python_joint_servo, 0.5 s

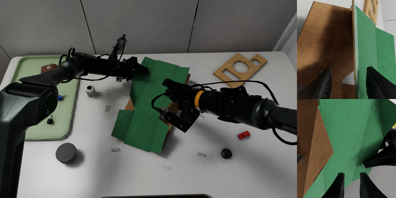R joints 26 98 -46 -66 -11 -60, 361 -77 140, 57 50 -66, 17 71 68, 15. L joints -12 148 -109 -80 60 43, 503 4 76, 15 -90 -41, -19 -43 88, 32. Camera -1 -2 698, 53 -1 -85, -2 -100 0
right.servo_j([0.451, 1.703, -0.798, -1.156, -0.198, -1.039])
right.gripper.move(0.015)
left.servo_j([-0.202, 2.589, -1.909, -1.402, 1.046, 0.751])
left.gripper.move(0.032)

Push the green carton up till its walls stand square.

right.servo_j([1.112, 2.049, -1.161, -0.903, 0.762, -0.990])
right.gripper.move(0.001)
left.servo_j([-0.214, 2.586, -1.925, -1.415, 1.034, 0.736])
left.gripper.move(0.000)
